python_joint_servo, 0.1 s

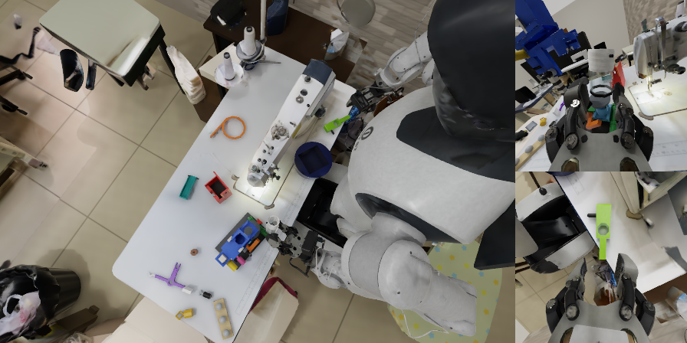R joints -56 20 -4 -128 -55 -8 -2, 135 -322 75, 25 46 -85, 86 -50 -2, 53. L joints -38 95 81 -105 106 5 59, 197 275 179, 98 -5 20, 2 -93 -36, 39. Camera 237 308 1017, 12 -21 -97, -87 -50 0
right.servo_j([-0.984, 0.354, -0.073, -2.236, -0.953, -0.141, -0.037])
right.gripper.move(0.053)
left.servo_j([-0.662, 1.666, 1.409, -1.837, 1.844, 0.085, 1.023])
left.gripper.move(0.039)

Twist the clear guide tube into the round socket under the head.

right.servo_j([-0.997, 0.359, -0.106, -2.209, -0.974, -0.104, -0.078])
right.gripper.move(0.054)
left.gripper.move(0.000)
